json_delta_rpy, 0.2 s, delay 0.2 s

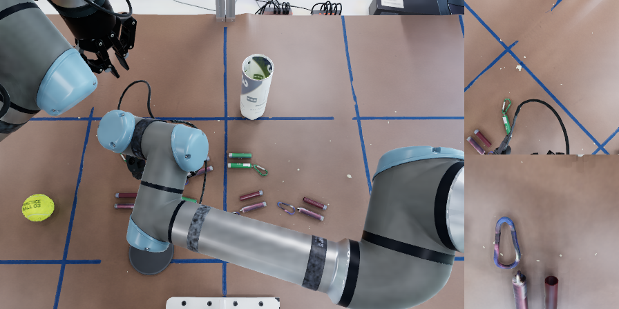R 465 62 28, 14 -40 -90, 95 32 1, 14. L 560 196 301, -1 0 -100, 72 -69 0, 22. Camera 186 -20 795, 35 -1 -94, -2 -100 1

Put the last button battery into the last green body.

{"right": {"position": {"x": -0.1, "y": 0.0, "z": 1.9}, "grip": 0.17}, "left": {"grip": 0.26}}
